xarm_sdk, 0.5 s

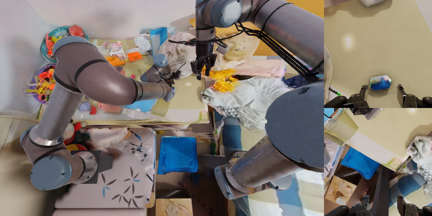R 438 -201 378, -52 -18 -84, 49 -86 -12, 50. L 548 -71 58, -2 -28 -96, -96 28 -7, 53. Camera 73 16 942, 32 -1 -95, 0 -100 1
right.set_servo_cartesian([437.8, -200.6, 378.0, -171.8, 32.0, 34.1])
right.set_gripper_position(482)
left.set_servo_cartesian([548.4, -71.3, 58.0, -176.0, -15.8, -107.7])
left.set_gripper_position(512)

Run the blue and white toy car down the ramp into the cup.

right.set_servo_cartesian([437.9, -200.7, 378.1, -171.8, 32.0, 34.1])
right.set_gripper_position(485)
left.set_servo_cartesian([548.3, -78.8, 36.7, -176.0, -15.8, -108.8])
left.set_gripper_position(694)
